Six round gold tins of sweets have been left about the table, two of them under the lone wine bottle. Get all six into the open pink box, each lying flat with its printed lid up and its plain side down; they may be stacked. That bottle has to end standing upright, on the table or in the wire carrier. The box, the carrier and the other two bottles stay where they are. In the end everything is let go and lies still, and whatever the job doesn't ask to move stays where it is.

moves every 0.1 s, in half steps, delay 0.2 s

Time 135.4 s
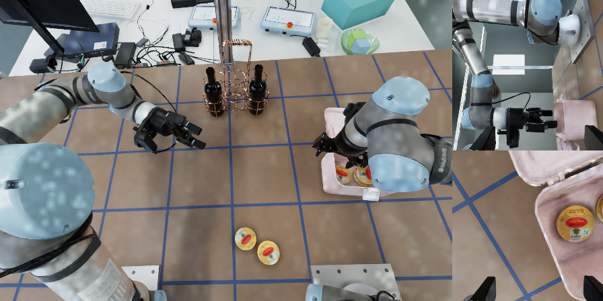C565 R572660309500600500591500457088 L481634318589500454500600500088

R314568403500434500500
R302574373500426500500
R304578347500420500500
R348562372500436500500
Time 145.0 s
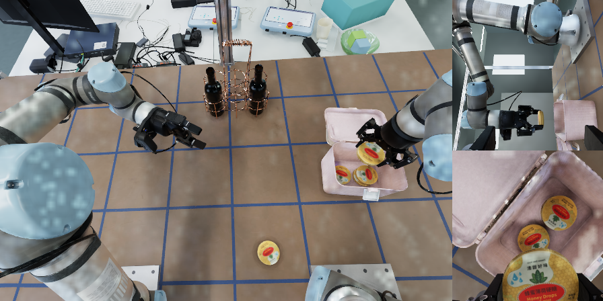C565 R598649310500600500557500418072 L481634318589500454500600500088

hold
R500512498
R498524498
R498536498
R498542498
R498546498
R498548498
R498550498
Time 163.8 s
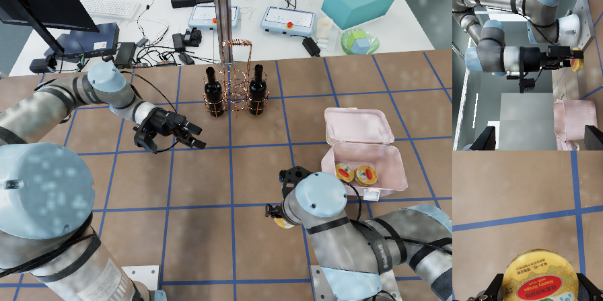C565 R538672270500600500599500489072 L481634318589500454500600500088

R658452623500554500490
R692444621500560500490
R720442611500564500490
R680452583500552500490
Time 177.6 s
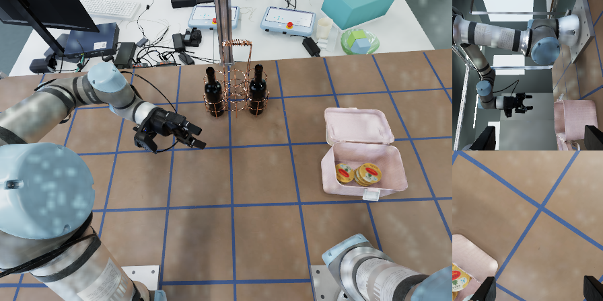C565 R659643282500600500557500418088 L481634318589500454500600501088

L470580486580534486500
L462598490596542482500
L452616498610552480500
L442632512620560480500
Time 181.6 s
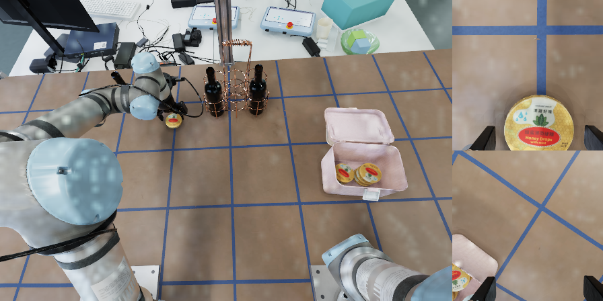C565 R659643282500600500557500418088 L434695376500600500600500502088

L500518496500500500460
L500512496500500500460
L500508498500500500460
L500504498
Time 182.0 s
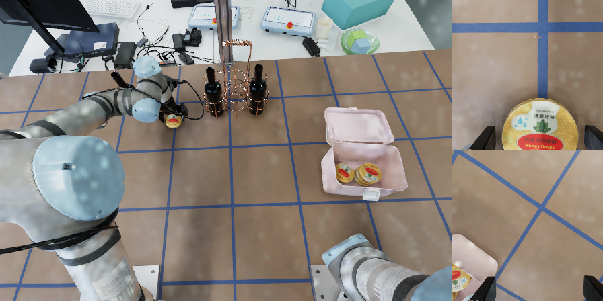C565 R659643282500600500557500418088 L434698376500600500600500502088

L500504498500500500460
L500504498500500500460
L500502496500500500460
L500502496498500500460
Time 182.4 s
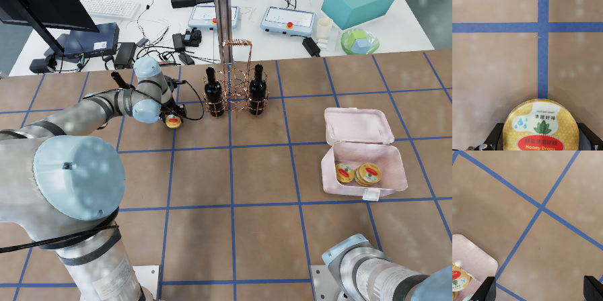C565 R659643282500600500557500418088 L434698376500600500600500502072

L500502496
L500502496
L500502496
L500502496
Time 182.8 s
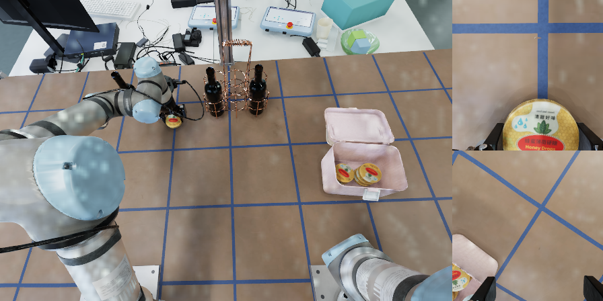C565 R659643282500600500557500418088 L434698376500600501600500502072

L500502498
L500502498
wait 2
L500496498
L500488498
L500476498
L500466498
L500454500
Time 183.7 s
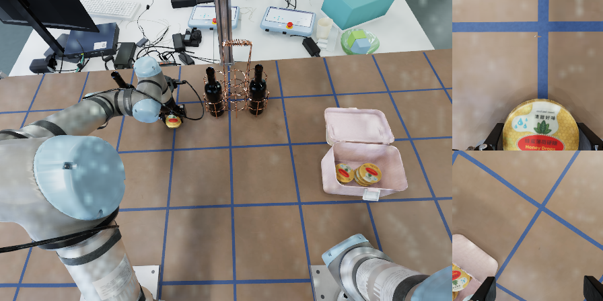C565 R659643282500600500557500418088 L434698376500600500600500502072

L500456502
L500466502
L498476502
L498484502
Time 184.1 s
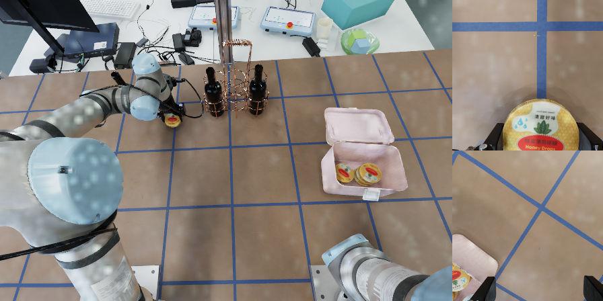C565 R659643282500600500557500418088 L434695375500600499600500502072

L500488502
L500490502
L500494502
hold
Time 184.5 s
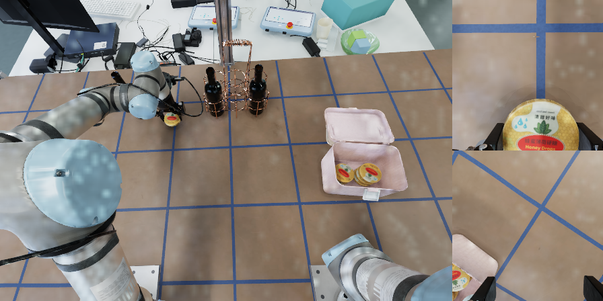C565 R659643282500600500557500418088 L434693375500600499600500502072

hold
hold
hold
hold
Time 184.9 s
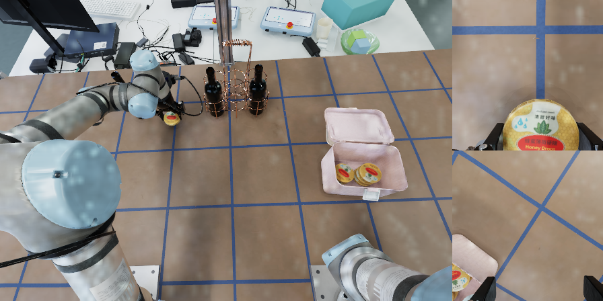C565 R659643282500600500557500418088 L434692376500600500600500502072

L514484484
L548440440
L592384374
L629340304
L611362326
L615358292
L578402344
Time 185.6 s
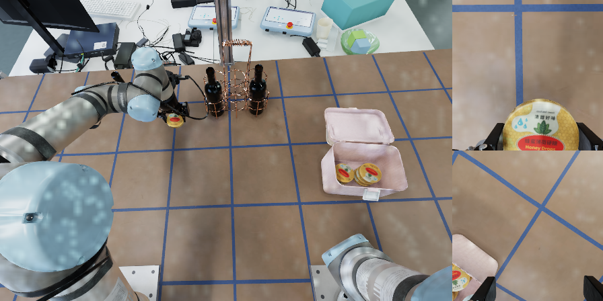C565 R659643282500600500557500418088 L443680364500600500600500502072

L575406330
L558426352
L542448388
L526468426
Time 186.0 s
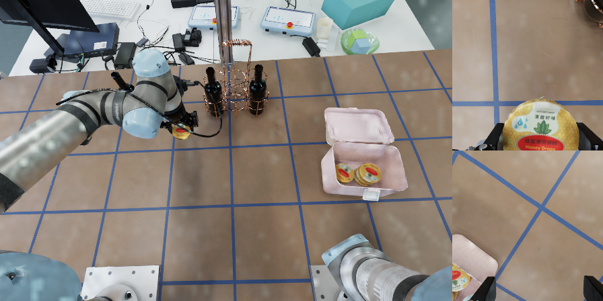C565 R659643282500600500557500418088 L454666343500600500600500502072

L514484458
L508494478
L504498490
hold
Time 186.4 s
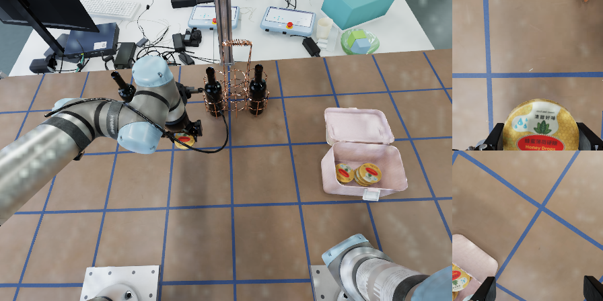C565 R659643282500600500557500418088 L459660332500600500600500502072

L498502504
L498504506
L496504508
L498504506
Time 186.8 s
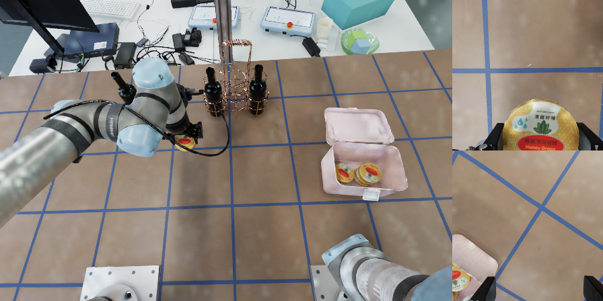C565 R659643282500600500557500418088 L459660330500600500600500502072

L498502506
L498500504
hold
hold
hold
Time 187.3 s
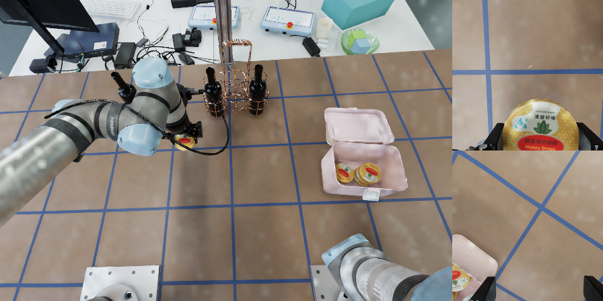C565 R659643282500600500557500418088 L459661331500600499600500502072

hold
L506498502
L520494512500504500490
L542488524500510500490
L570484540500516500490
L602478554500524500490
L636474566500530500490
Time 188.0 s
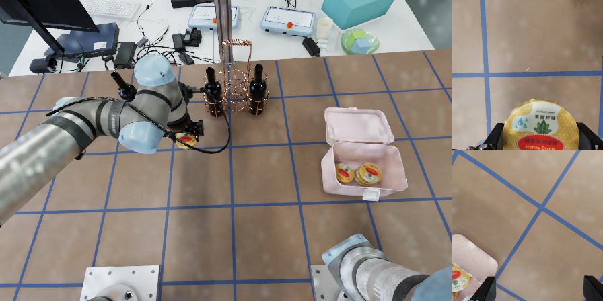C565 R659643282500600500557500418088 L461660333500600500600500500072

L668472573500536500490
L700472571500542500490
L730474565500546500490
L756478553500550500490
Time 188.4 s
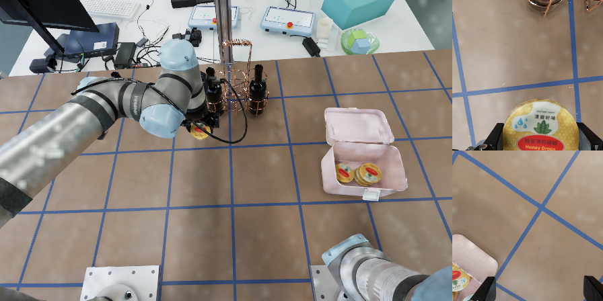C565 R659643282500600500557500418088 L475657340500600500599500489072

L704486535500538500490
L720490519500542500490
L736496501500544500490
L766500481498550500490
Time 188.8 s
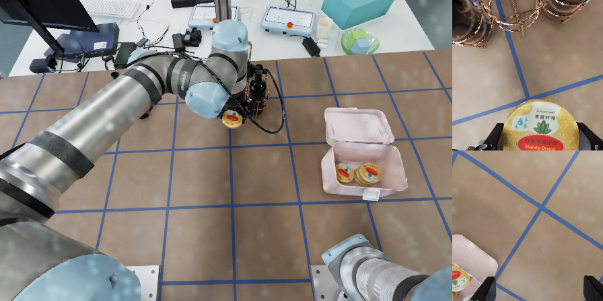C565 R659643282500600500557500418088 L500654347500600500596500472072

L714502479498540500490
L726508459498542500490
L734514437500544500490
L750520413500548500490
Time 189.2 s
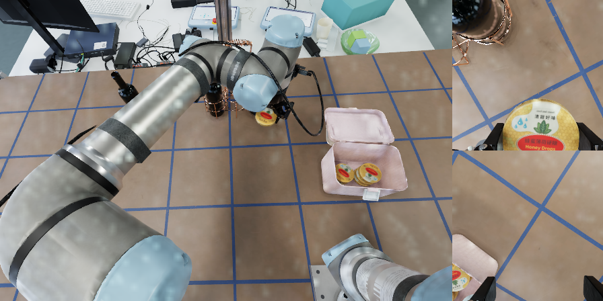C565 R659643282500600500557500418088 L531653348500600500588500453072

L700518423500538500490
L698524407500538500490
L692526393500538500490
L694532377500540500490
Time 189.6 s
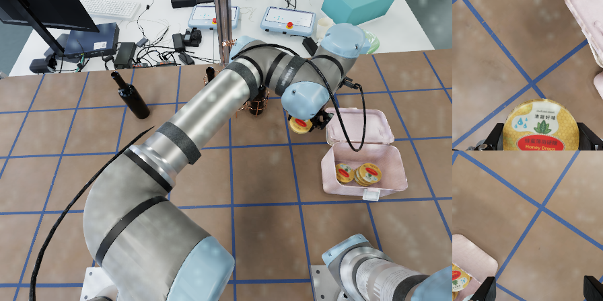C565 R659643282500600500557500418088 L558654340500600500579500438072

L688534365500540500490
L668534365498538500490
L642532372498532500490
L612528390498526500490
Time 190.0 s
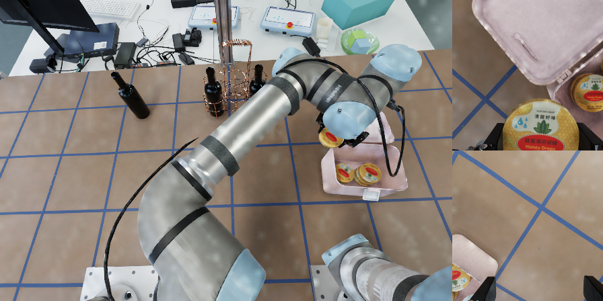C565 R659643282500600500557500418088 L581658326500600500568500426072

L580522416500520500490
L550516444500512500490
L528510466500508502490
L514506482
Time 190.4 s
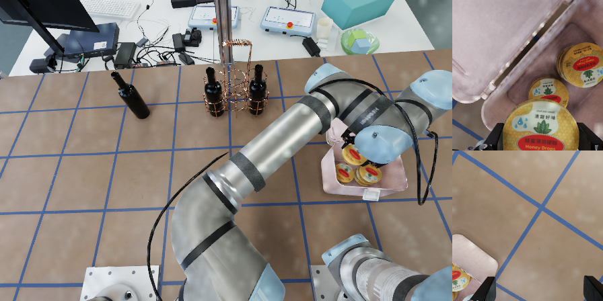C565 R659643282500600500557500418088 L595660314500600500559500420072

L506504492
L502504496
L502504496
L500504498
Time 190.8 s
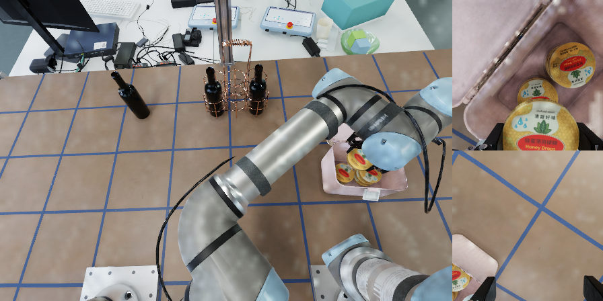C565 R659643282500600500557500418088 L598661311500600500557500418072

hold
hold
hold
hold
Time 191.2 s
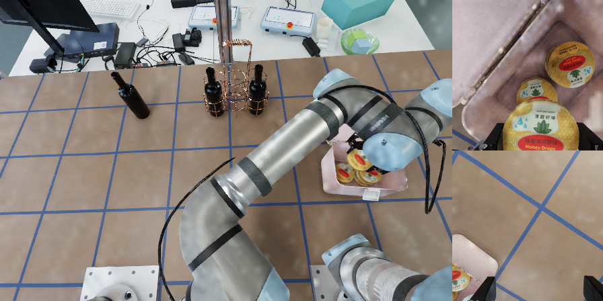C565 R659643282500600500557500418088 L598662310499600500556500417072

L500512498
L502522498
L502532498
L504534496
L504526498
L502528498
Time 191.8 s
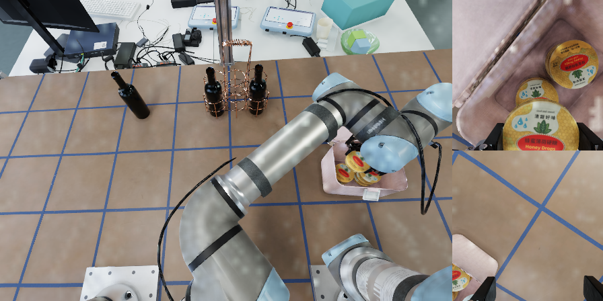C565 R659643282500600500557500418088 L598665310499600500556500417072

L502530498
L502534498
L502536498
L502536498
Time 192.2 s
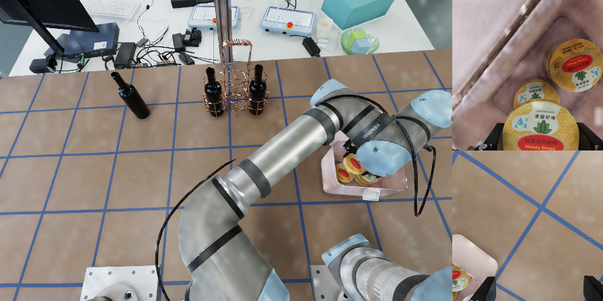C565 R659643282500600500557500418088 L599669310499600500556500417072

L502524498
L502522498
L502520498
L502520500
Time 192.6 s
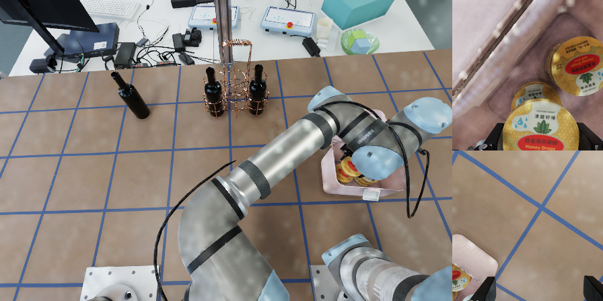C565 R659643282500600500557500418088 L599675309499600500556500417072

L502520500
L502520500
L502518500
L500518500
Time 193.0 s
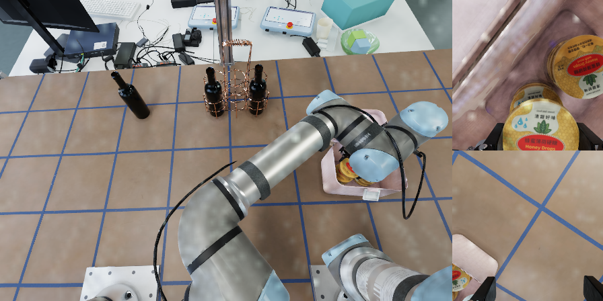C565 R659643282500600500557500418088 L599678309499600500556500417072

L500518500
L500516500
L500514500
L500512500
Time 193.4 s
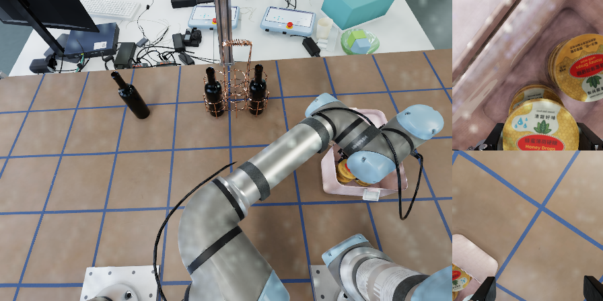C565 R659643282500600500557500418088 L599680309499600500556500417072

L500512500
L500510500
L502510500
L502510500
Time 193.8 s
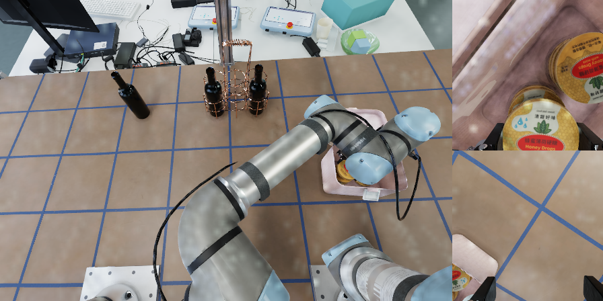C565 R659643282500600500557500418088 L599682309499600500556500417072

L502510500
L500510500
L500510500
L500510500
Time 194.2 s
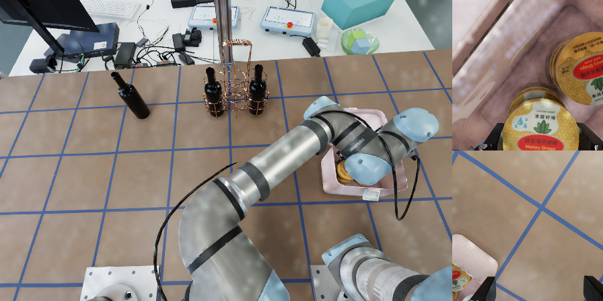C565 R659643282500600500557500418088 L599683309499600500556500417072

L500508500
L500508500
L500508500
L500508500
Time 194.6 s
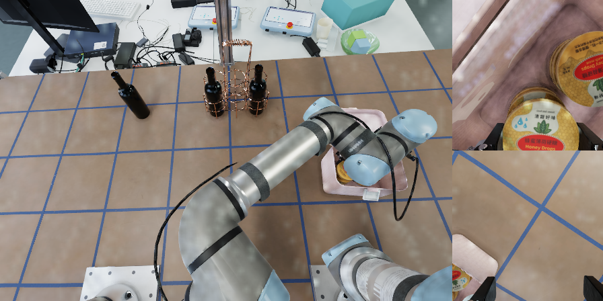C565 R659643282500600500557500418088 L599684309499600500556500417072

L500508500
L500508500
L500506500
L500504502
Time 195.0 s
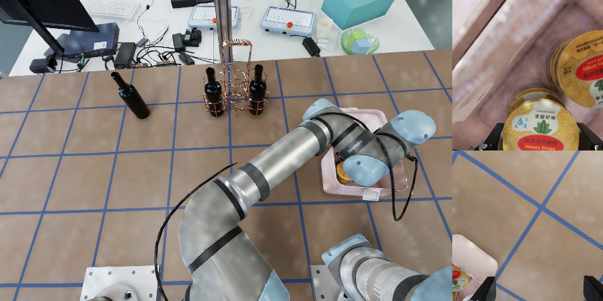C565 R659643282500600500557500418088 L599685309499600500556500417072

hold
hold
hold
hold
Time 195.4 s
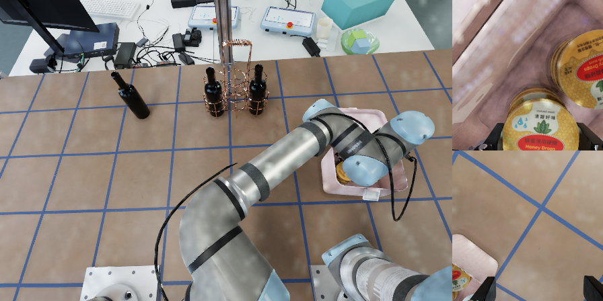C565 R659643282500600500557500418088 L599685309499600500556500417072

hold
hold
L500498500500498498514
L500500498500498500510
L500500498500500500510
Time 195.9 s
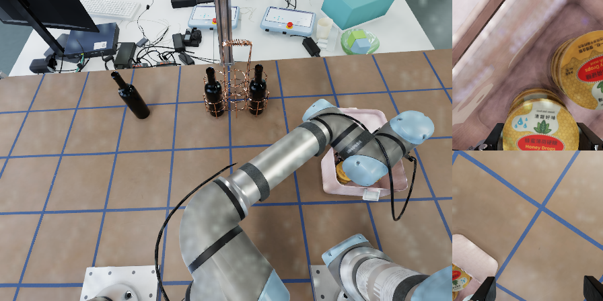C565 R659643282500600500557500418088 L599686309499600500556500417072

L500498498500500500510
L500496498500500500510
hold
hold
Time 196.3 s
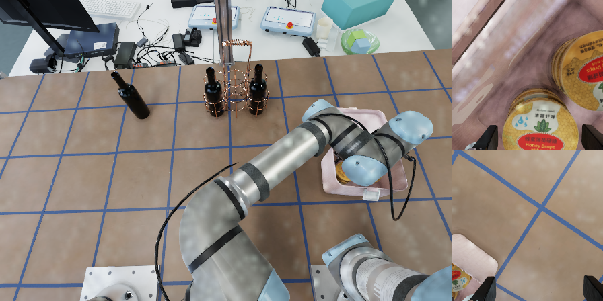C565 R659643282500600500557500418088 L599686309500600500557500418083

hold
hold
hold
hold
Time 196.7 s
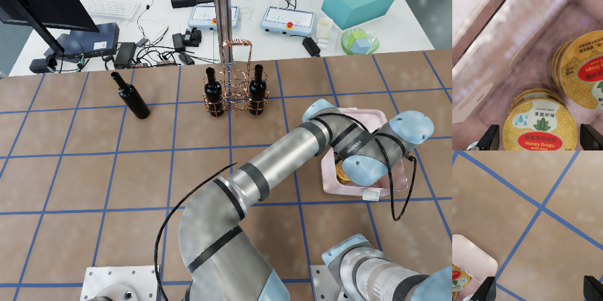C565 R659643282500600500557500418088 L599686309500600500557500418082

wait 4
L500488502
L500476502
L500464502
L500460502
L500454502500500498507
L500452500500500498507
L500450500500500500507
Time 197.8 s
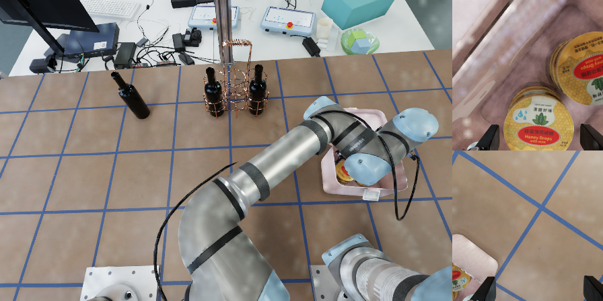C565 R659643282500600500557500418088 L599682309499600500557500418082

L500448502500500500507
L500454502
L498454500
L494456498
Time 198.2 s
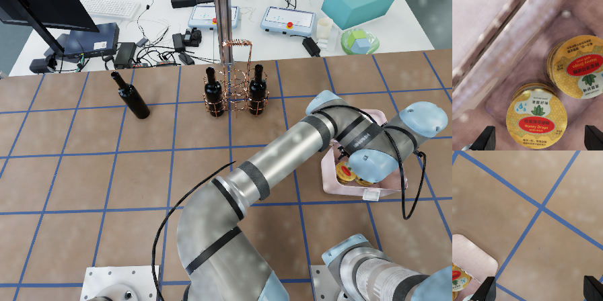C565 R659643282500600500557500418088 L599677309500600500557500418088

L492456496
L490452496
L490456496
L490456496
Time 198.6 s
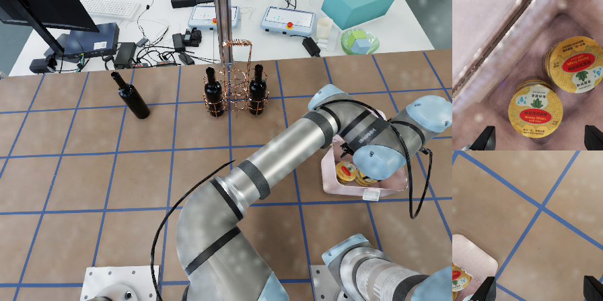C565 R659643282500600500557500418088 L599672309500600499557500418088

L490454496
L488454496
L488452496
L490456498
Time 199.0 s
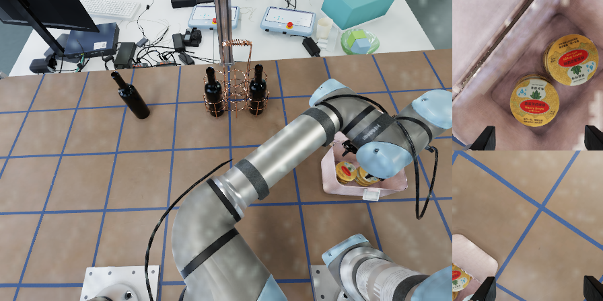C565 R659643282500600500557500418088 L597666308500600499557500418088

L490456498
L490454498
L488452498
L488454498
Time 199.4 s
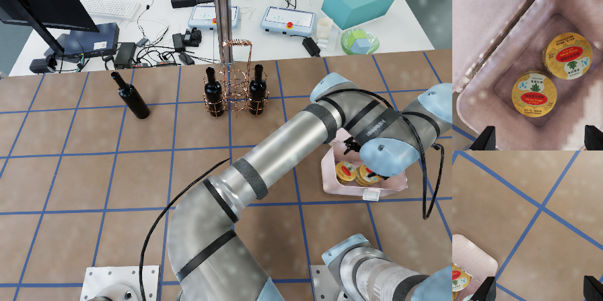C565 R659643282500600500557500418088 L596661307500600499557500418088

L492464498
L494476500
L496484500
L498492502
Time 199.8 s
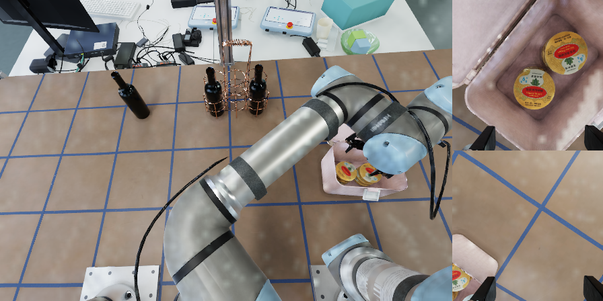C565 R659643282500600500557500418088 L595657307500600499557500418088

L498494502
L498496502
hold
hold
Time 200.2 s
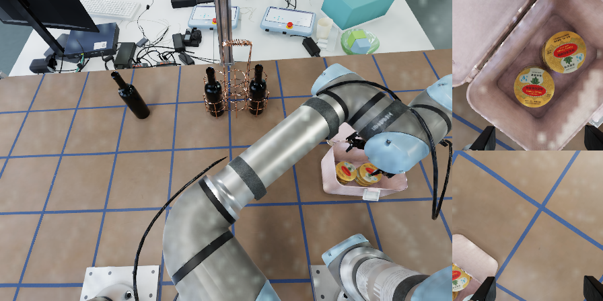C565 R659643282500600500557500418088 L595655307500600500557500418088

hold
hold
hold
hold
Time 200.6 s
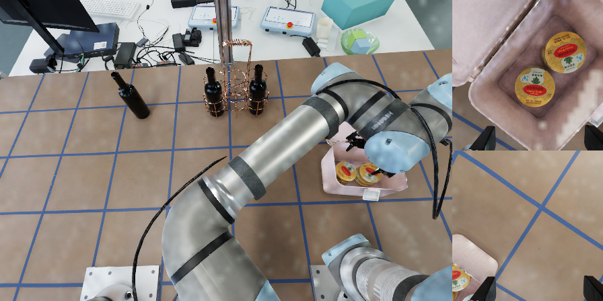C565 R659643282500600500557500418088 L595654307500600500557500418088

hold
hold
hold
hold
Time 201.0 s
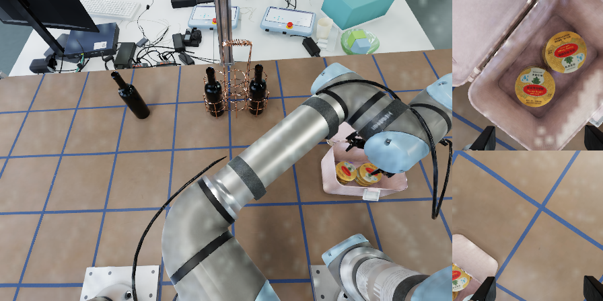C565 R659643282500600500557500418088 L595655307500600500557500418088

hold
hold
hold
hold
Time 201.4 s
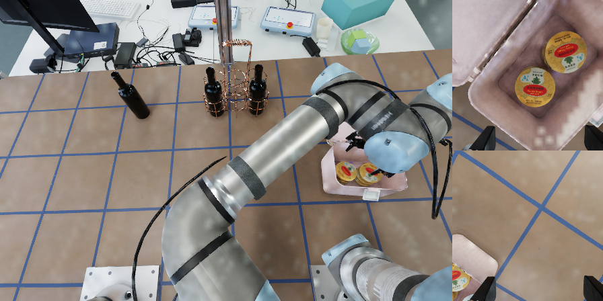C565 R659643282500600500557500418088 L595655307500600500557500418088

hold
hold
hold
hold
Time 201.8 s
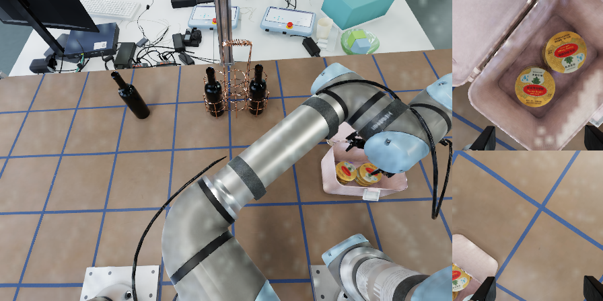C565 R659643282500600500557500418088 L595655307500600500557500418088

done
